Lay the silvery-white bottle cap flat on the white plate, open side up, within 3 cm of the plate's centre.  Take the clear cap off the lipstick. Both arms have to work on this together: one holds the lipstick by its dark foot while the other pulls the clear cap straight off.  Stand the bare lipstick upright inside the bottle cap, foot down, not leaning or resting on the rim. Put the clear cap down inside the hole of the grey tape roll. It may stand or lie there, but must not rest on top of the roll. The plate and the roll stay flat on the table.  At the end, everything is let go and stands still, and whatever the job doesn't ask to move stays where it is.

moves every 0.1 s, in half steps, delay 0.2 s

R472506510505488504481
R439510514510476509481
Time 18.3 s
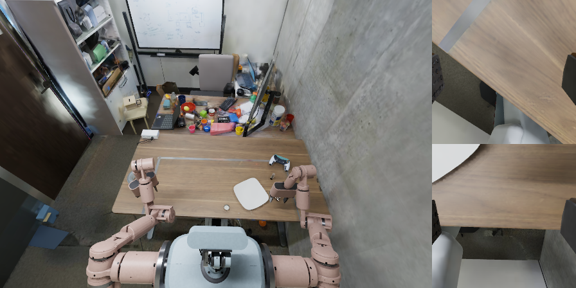C550 R606790375498600497600502500082e626756331 L401788381499600500575501566082e423755338

R417514521514464515491
R409516527517454520500e503508490
R412516526518452521500e515506486
R424514521519450519500
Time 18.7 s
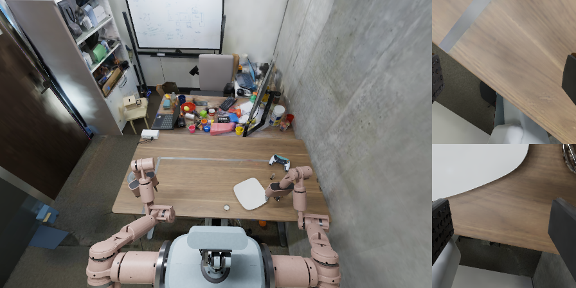C550 R594791380490599505598509520064e624758330 L401788381499600500575501566082e423755338

R428514514519452519500
R430514509518454521500
R430514500518452521500
R432514495517452520500
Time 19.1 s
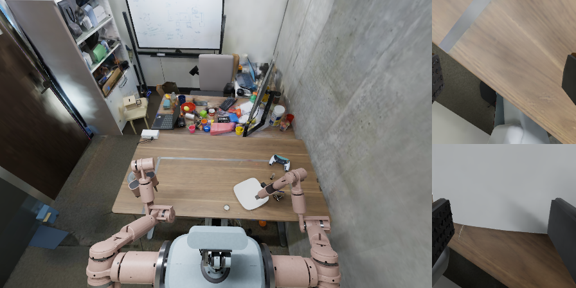C550 R578794385473595514582515556063e625760327 L401788381499600500575501566082e423755338

R433514486517452520500
R431514480517454520500
R427514472517454520500
R425514467518452521500e504514476
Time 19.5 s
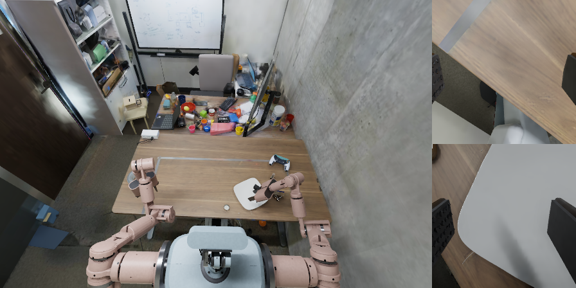C550 R565796385456588515554513583063e626763322 L401788381499600500575501566082e423755338

R418516463517454520500e497514478
R412518459517454520500
R416514462513462517500
R423514466508470513500
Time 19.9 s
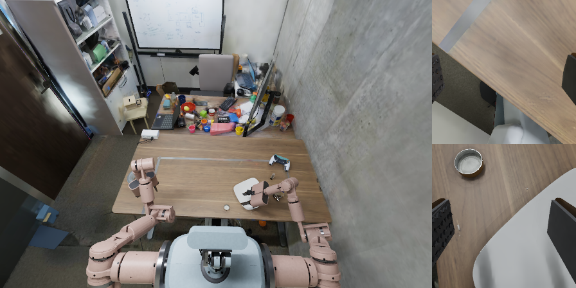C550 R549799379440580509520504598063e626767317 L401788381499600500575501566082e423755338

R452506480504484508500
R482502490
R495500496
R497500497
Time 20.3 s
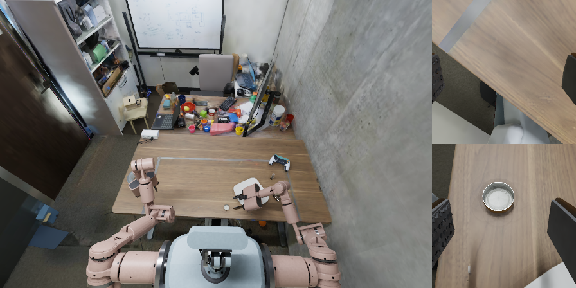C550 R537801374434575503502498600063e621769316 L401788381499600500575501566082e423755338

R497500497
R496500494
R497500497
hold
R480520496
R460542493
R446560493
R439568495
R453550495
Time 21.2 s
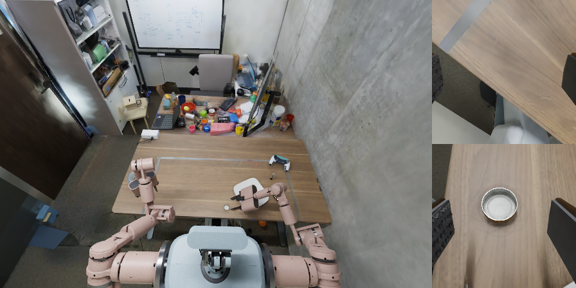C550 R532806374433574503502498600063e618771314 L401788381499600500575501566082e423755338

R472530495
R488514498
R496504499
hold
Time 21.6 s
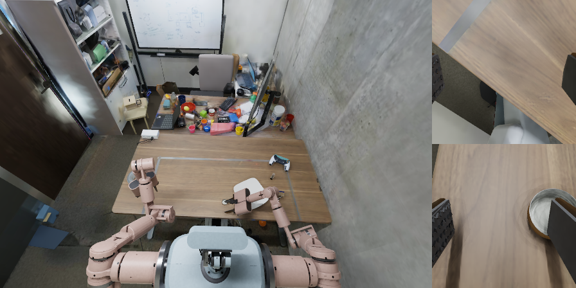C550 R524815373433574502502498600063e612773312 L401788381499600500575501566082e423755338

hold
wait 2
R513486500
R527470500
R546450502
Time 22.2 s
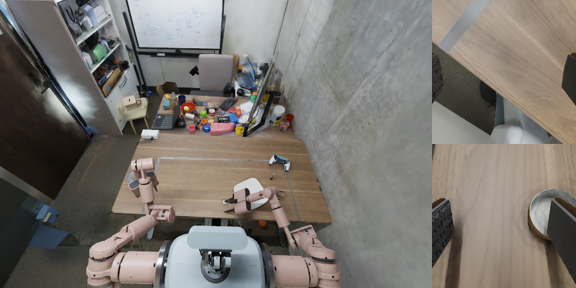C550 R525815373433574502502499600063e613773313 L401788381499600500575501566082e423755338

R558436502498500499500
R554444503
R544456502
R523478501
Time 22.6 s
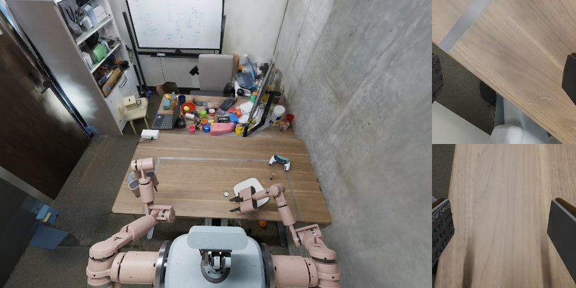C550 R533806372433574501502501600063e618771314 L401788381499600500575501566082e423755338

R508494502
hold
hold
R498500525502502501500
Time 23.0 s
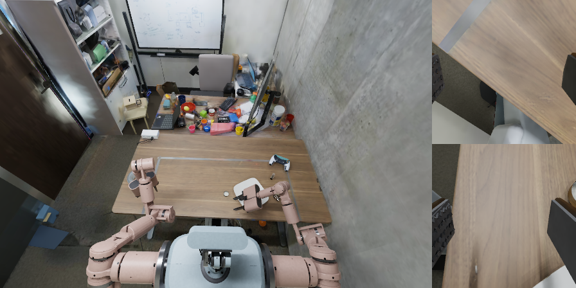C550 R538802373433575501502500600063e621769317 L401788381499600500575501566082e423755338

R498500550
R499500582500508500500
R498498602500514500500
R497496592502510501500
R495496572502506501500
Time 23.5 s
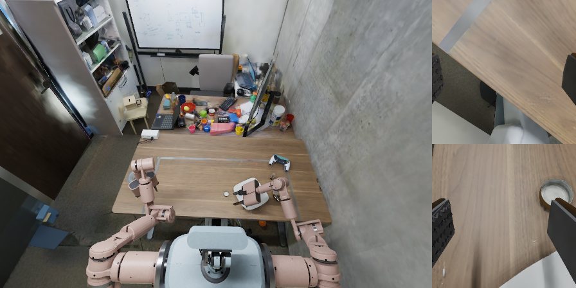C550 R537802384433575504506500600063e619766321 L401788381499600500575501566082e423755338

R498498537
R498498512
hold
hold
